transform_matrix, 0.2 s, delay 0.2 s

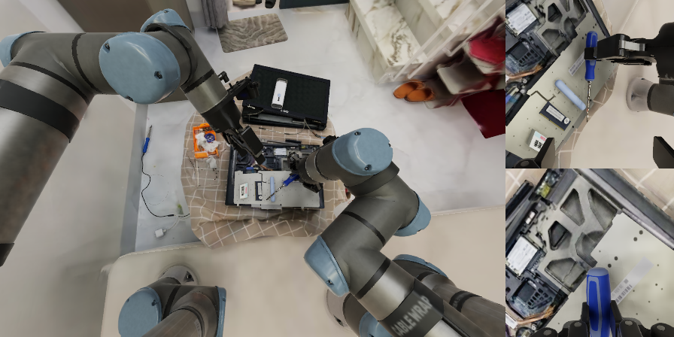R 396 -92 69, 14 15 -98, -73 -65 -21, 21. L 400 44 194, -44 -50 -74, -49 -56 67, 88. Camera 229 24 628, 31 4 -95, 6 -100 -3
right matrix: 0.670 -0.729 0.140 0.396 -0.742 -0.652 0.153 -0.092 -0.021 -0.207 -0.978 0.069; gripper: 0.021
left matrix: 0.752 -0.488 -0.443 0.400 -0.659 -0.559 -0.503 0.044 -0.002 0.670 -0.742 0.194; gripper: 0.088

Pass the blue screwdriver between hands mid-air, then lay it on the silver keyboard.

right matrix: 0.625 -0.780 0.000 0.367 -0.780 -0.625 -0.003 -0.129 0.003 0.002 -1.000 0.064; gripper: 0.000
left matrix: 0.752 -0.487 -0.444 0.400 -0.659 -0.559 -0.503 0.044 -0.003 0.671 -0.741 0.194; gripper: 0.087
